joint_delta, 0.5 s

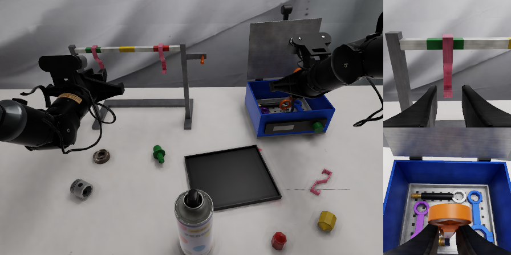R joints 8 111 -77 -12 17 14, 522 -237 123, 67 5 -74, 8 -100 0, 16. L joints -11 119 -58 -11 -49 6, 541 233 176, 100 -3 -8, -3 -100 0, 25. Camera 16 -12 480, 73 4 -68, 1 -100 -5

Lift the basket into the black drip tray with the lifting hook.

R495524470503504501484 L500500500500500500501
